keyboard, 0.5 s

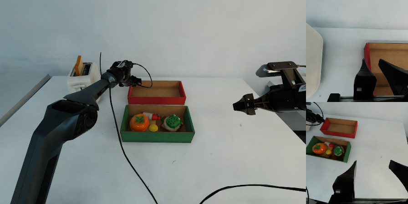R 308 270 287, -12 78 62, 98 1 18, 89. L -126 425 607, -1 75 66, 100 0 2, 40. Camera 512, 1 68 73, 100 -2 0

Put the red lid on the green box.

R> x1 L> a1 f39 x1
